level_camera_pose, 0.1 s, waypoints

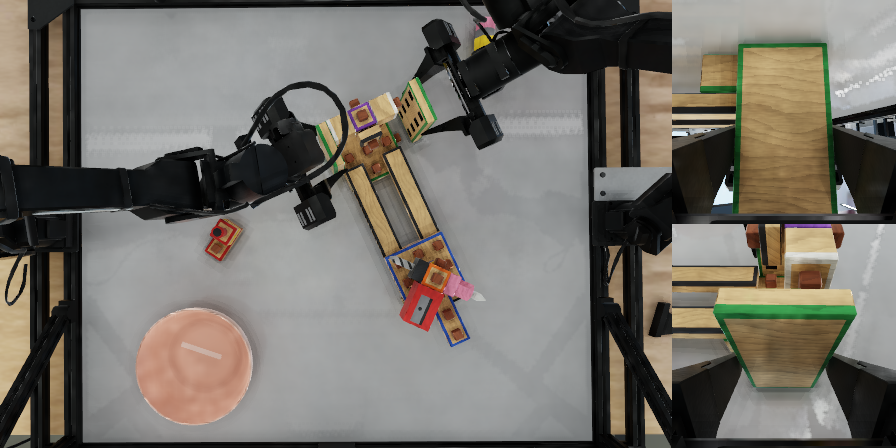R 120 645 175, -74 57 -35, -42 0 91, 63. L -11 649 114, 74 57 35, -42 -1 91, 63. Camera 716, -1 100 1, 100 1 0
R530661294426557465458500591063 L497662279574557535458499591063

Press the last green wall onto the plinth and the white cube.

R528662293426557465457500590023 L497662278574557535458499591022
